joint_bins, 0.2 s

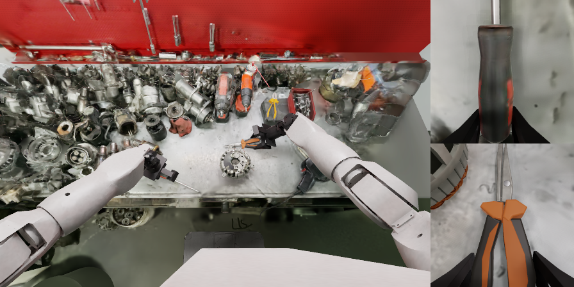R joints -31 -20 51 37 7 18 59, 564 -129 16, -8 63 -77, 99 11 -1, 55. L joints 16 47 -57 -81 -41 6 57, 419 305 22, 0 1 -100, -90 44 0, 29. Torso joints -47. Base. Head 0 66. Camera 160 60 934, 40 0 -92, 0 -100 0

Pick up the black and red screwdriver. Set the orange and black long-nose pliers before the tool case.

128 127 128 130 128 128 127 111 128 129 128 126 128 129 128 38 128 128 128 128 128 128
